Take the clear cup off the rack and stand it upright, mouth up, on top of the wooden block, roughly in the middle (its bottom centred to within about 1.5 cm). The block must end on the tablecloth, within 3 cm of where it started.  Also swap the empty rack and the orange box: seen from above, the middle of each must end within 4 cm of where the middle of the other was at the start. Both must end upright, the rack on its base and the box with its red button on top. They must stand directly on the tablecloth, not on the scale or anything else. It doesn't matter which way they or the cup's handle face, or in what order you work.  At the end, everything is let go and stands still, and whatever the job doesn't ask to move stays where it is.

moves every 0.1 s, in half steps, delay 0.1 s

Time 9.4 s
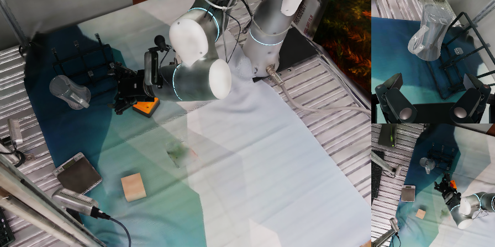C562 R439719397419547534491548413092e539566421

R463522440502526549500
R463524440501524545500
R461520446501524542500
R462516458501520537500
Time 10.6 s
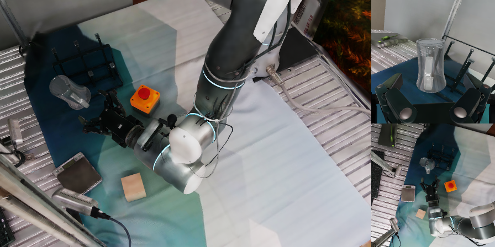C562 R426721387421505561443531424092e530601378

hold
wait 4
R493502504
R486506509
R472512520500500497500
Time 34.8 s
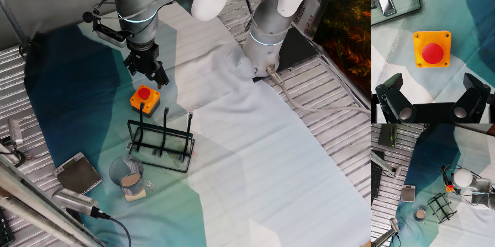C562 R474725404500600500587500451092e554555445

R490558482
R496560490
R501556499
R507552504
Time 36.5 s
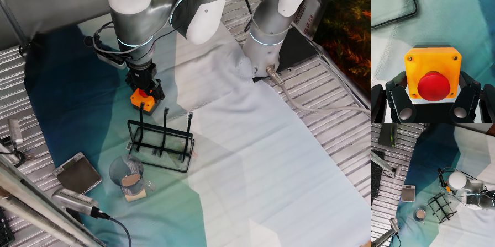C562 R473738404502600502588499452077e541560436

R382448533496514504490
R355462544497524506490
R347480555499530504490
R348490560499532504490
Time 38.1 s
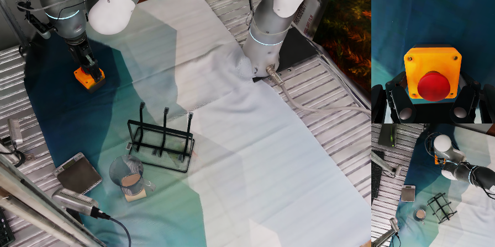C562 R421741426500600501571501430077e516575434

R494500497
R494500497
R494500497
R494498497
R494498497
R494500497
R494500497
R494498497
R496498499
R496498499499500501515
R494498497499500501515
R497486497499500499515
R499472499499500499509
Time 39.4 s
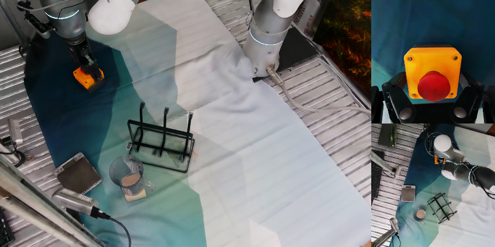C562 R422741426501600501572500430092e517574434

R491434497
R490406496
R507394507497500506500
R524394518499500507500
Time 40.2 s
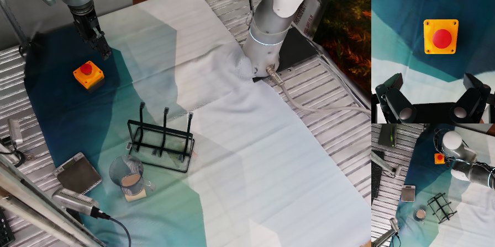C562 R434713432500600500572501430092e538560444

R516480512
R507490507
R501496504
R501498504
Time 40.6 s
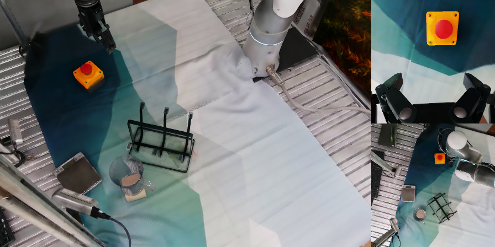C562 R436711433499600500572501430092e542558446

R499498504
R499498504
R500498503
hold
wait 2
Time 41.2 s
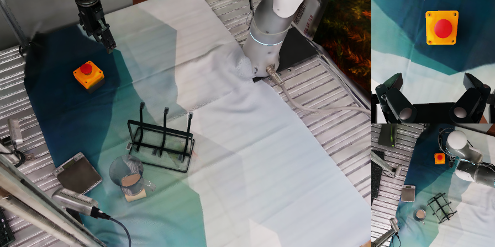C562 R436711433499600500572501430092e543558446

hold
hold
hold
hold
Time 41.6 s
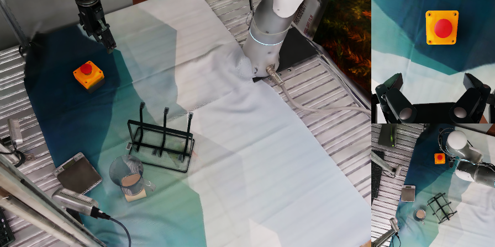C562 R436711433499600500572501430092e543558446

hold
hold
hold
hold
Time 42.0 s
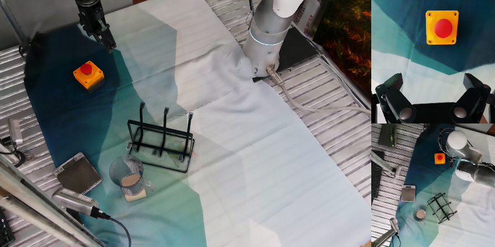C562 R436711433499600500572501430092e543558446

hold
hold
hold
hold
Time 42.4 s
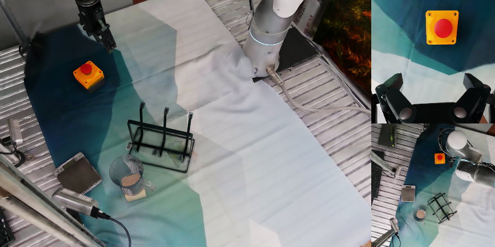C562 R436711433499600500572501430092e543558446

done
